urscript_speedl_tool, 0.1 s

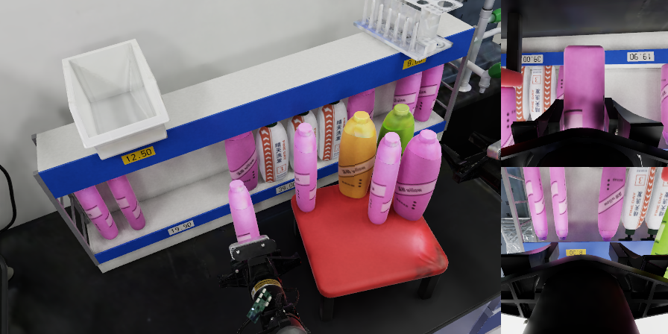R 407 667 679, -45 -1 89, -89 1 -45, 71. L -70 727 474, -24 36 90, -97 1 -26, 44. Camera 905, -7 71 70, 100 10 0

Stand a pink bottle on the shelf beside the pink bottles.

speedl(in_tool([-0.008, 0.077, -0.120, -0.23, -0.03, -0.01]), a=5) # right
rq_move(42) # right
speedl(in_tool([0.048, 0.104, 0.065, -0.25, 0.30, -0.09]), a=5) # left
rq_move(157) # left
